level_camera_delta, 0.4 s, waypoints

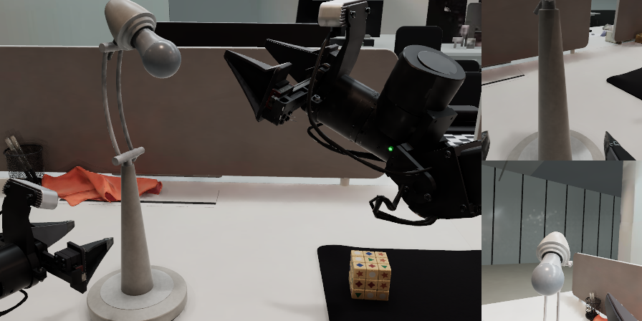R 17 75 572, -79 -41 45, 51 -4 86, 87. L -213 326 610, 57 2 82, 82 1 -57, 79. Camera 483, 0 33 94, 100 0 0

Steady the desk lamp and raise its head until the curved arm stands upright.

R490538505490496490501 L500500500500500500501
